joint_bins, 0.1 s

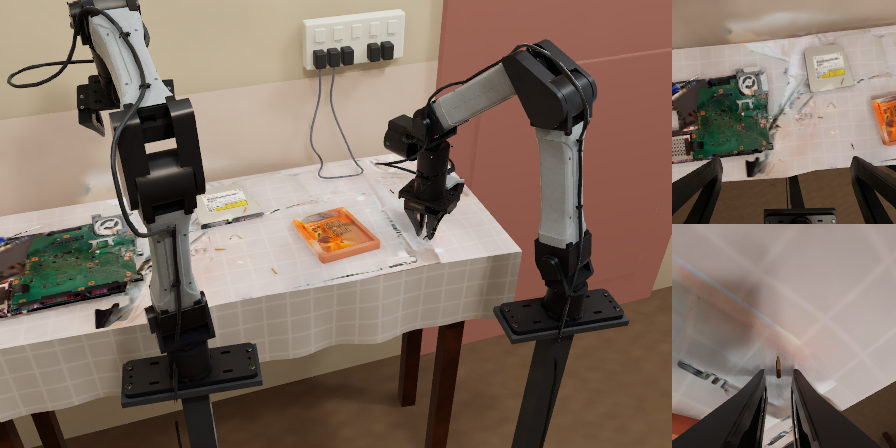R joints 31 103 62 -49 -1 76, 261 -154 19, 0 1 -100, -71 -70 0, 22. L joints 13 78 98 -84 6 11, 278 354 298, 44 -1 -90, 0 -100 1, 98. Camera -771 248 819, 79 -17 -58, -21 -98 0

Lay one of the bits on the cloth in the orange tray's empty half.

128 130 128 128 128 128 54 128 128 128 128 128 128 255
